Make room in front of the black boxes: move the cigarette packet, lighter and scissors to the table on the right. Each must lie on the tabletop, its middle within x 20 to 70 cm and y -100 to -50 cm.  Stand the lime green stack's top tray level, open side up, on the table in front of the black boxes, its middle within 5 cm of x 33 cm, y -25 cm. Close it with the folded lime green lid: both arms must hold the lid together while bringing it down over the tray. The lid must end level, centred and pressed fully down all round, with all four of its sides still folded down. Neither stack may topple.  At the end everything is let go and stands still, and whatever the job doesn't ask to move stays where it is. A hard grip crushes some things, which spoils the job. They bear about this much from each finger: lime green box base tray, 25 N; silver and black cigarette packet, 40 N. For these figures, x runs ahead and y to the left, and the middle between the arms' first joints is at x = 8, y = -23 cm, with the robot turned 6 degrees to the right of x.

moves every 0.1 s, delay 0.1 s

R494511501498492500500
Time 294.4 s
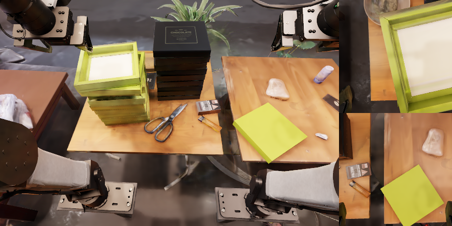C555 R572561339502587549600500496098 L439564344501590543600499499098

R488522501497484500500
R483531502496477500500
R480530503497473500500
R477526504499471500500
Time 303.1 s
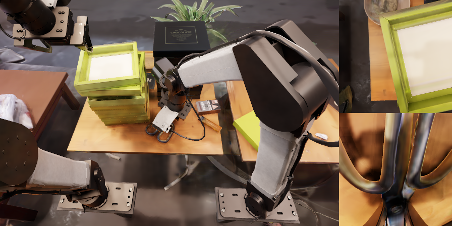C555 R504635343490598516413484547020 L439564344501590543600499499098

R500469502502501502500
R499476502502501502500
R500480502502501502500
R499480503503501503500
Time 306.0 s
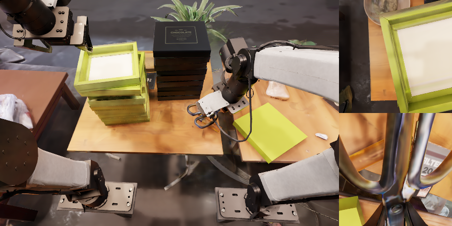C555 R547620341495597524456477587020 L439564344501590543600499499098

R533505495498518501500
R533504496499519501500
R533504496499519501500
R533504497499520501500
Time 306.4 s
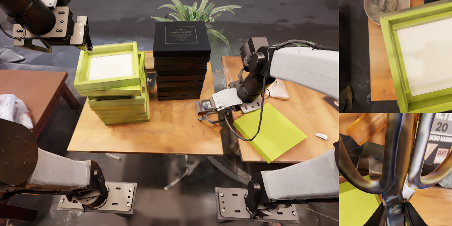C555 R559620341499597524476476594020 L439564344501590543600499499098

R534504497499520501500
R534504498499520500500
R534504498500520500500
R534504500500520500500
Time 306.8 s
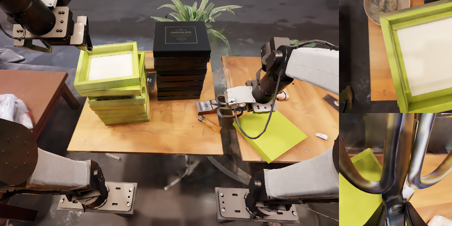C555 R570620340503597524498476597020 L439564344501590543600499499098

R535504501500520499500
R536504502499518498500
R537503504499517498500
R539502505499516497500
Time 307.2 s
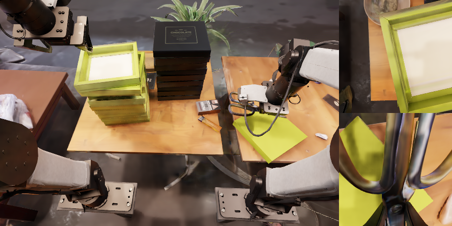C555 R581620339507597523519477595020 L439564344501590543600499499098

R539501505499515497500
R539502504499514497500
R539502504499513498500
R542503503498512498500
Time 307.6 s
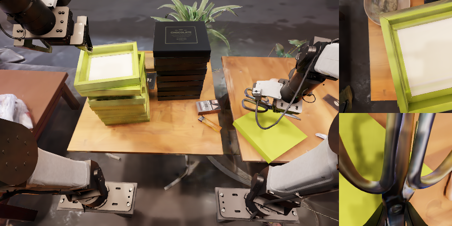C555 R595620339512597521536476590020 L439564344501590543600499499098

R545502503497512498500
R547503502497512498500
R534503501497509498500
R533504500496508498500
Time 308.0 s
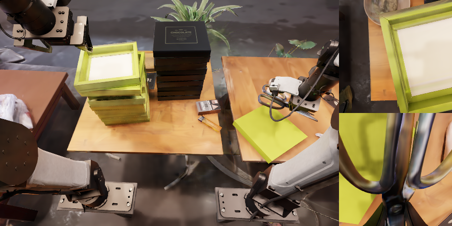C555 R607619340515597519547476585020 L439564344501590543600499499098

R536504500496508498500
R544505501496509498500
R536505499496507498500
R535508498495507499500
